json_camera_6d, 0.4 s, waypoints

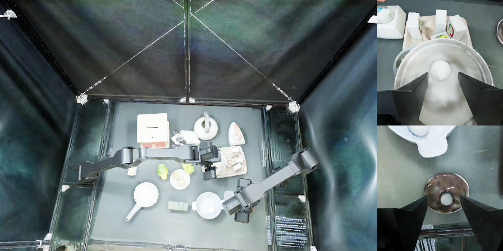R 238 354 1213, 2 40 91, 16 -91 39, 53. L 130 186 1316, 58 26 77, 10 92 -38, 47. Camera 1329, 0 -38 -92
{"right": {"position": [0.238, 0.354, 1.213], "rotation": [-0.987, -0.136, 0.086, 0.159, -0.905, 0.395], "gripper": 0.053}, "left": {"position": [0.130, 0.186, 1.316], "rotation": [0.809, -0.302, -0.504, 0.104, 0.918, -0.383], "gripper": 0.047}}

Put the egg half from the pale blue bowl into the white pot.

{"right": {"position": [0.238, 0.354, 1.213], "rotation": [-0.987, -0.136, 0.086, 0.160, -0.905, 0.395], "gripper": 0.053}, "left": {"position": [0.107, 0.174, 1.282], "rotation": [0.828, -0.174, -0.533, 0.000, 0.950, -0.312], "gripper": 0.047}}
